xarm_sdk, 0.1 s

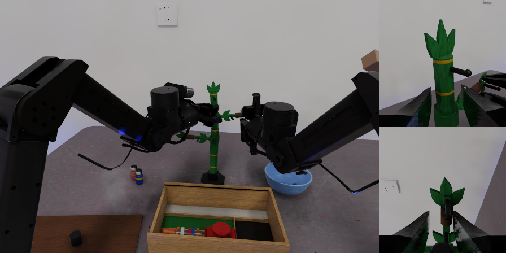R 520 -62 229, 93 36 3, 4 -3 -100, 26. L 507 27 253, 82 -57 4, -57 -82 4, 31. Camera -195 -17 478, 92 14 -38, 15 -99 0
right.set_servo_cartesian([519.6, -61.8, 228.7, -88.3, -2.6, -68.8])
right.set_gripper_position(246)
left.set_servo_cartesian([506.6, 26.7, 252.9, 43.6, -86.9, 101.9])
left.set_gripper_position(300)

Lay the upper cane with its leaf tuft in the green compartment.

right.set_servo_cartesian([526.9, -57.3, 223.7, -89.3, -2.7, -68.2])
right.set_gripper_position(39)
left.set_servo_cartesian([513.9, 22.7, 250.0, 49.8, -87.5, 96.0])
left.set_gripper_position(82)
